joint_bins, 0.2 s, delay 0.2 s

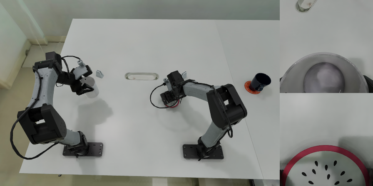R joints 25 99 52 -26 0 0, 314 -163 15, 28 13 -95, 42 -91 0, 94. L joints 16 82 73 -71 38 72, 289 282 199, 30 -56 -77, -87 -49 2, 80. Camera -165 7 899, 50 2 -87, 2 -100 0

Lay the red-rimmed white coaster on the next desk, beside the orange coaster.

128 128 130 126 128 128 235 128 128 128 128 128 128 190
